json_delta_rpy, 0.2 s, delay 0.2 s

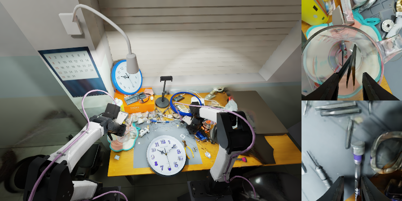R 320 -277 14, -1 0 -100, 61 -79 -1, 19. L 305 179 133, 35 -16 -92, -43 -90 0, 27. Camera -66 27 822, 65 -4 -76, -6 -100 0

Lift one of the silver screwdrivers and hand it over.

{"right": {"position": {"x": 0.4, "y": -0.2, "z": -2.4}, "rotation": {"roll": -0.1, "pitch": 0.2, "yaw": 0.0}, "grip": 0.20}, "left": {"position": {"x": -1.3, "y": 0.4, "z": 7.9}, "rotation": {"roll": 0.1, "pitch": 0.2, "yaw": 0.0}, "grip": 0.31}}
